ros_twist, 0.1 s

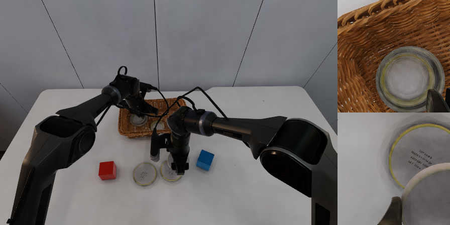R 299 -31 76, -1 0 -100, 100 -3 -1, 76. L 508 106 78, 24 -8 -97, -34 -94 0, 10. Camera 5 16 688, 64 -3 -77, -5 -100 0

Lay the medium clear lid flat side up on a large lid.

right_twist: {linear: {x: 0.001, y: 0.018, z: -0.015}, angular: {x: 0.02, y: -0.03, z: -0.01}}
right_gripper: {position: 0.065}
left_twist: {linear: {x: 0.004, y: -0.002, z: -0.009}, angular: {x: 0.00, y: 0.00, z: 0.00}}
left_gripper: {position: 0.009}
